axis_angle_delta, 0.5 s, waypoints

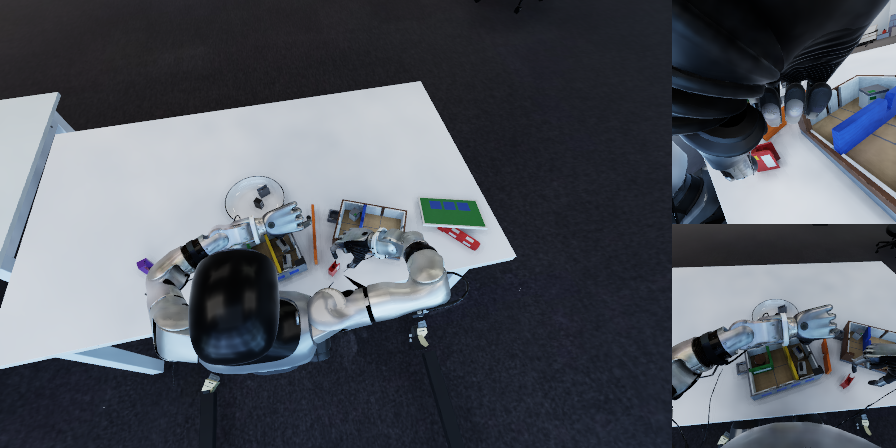R 186 -185 62, -32 30 -90, -73 -69 3, 33, tips -13 -74 134, -13 -120 132, 0 -81 80, 14 -82 76, 29 -85 72. L 296 -87 117, 56 -42 -71, -14 -90 42, 33, tips -8 70 135, -10 116 133, 0 80 80, 14 84 74, 31 84 74. Camera -142 -125 831, 50 -6 -87, -14 -99 0

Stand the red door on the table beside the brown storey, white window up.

right position: -0.3 1.1 0.5; rotation: 0.75 0.56 -0.35 4.1; gripper: 3.7; thumb: 0.0 0.0 0.0; index: 0.0 0.0 0.0; middle: 0.0 0.0 0.0
left position: 0.0 0.0 0.0; rotation: -0.22 0.18 -0.96 0.1; gripper: 3.9; thumb: 0.0 0.0 0.0; index: 0.0 0.0 0.0; middle: 0.0 0.0 0.0; ring: 0.0 0.0 0.0
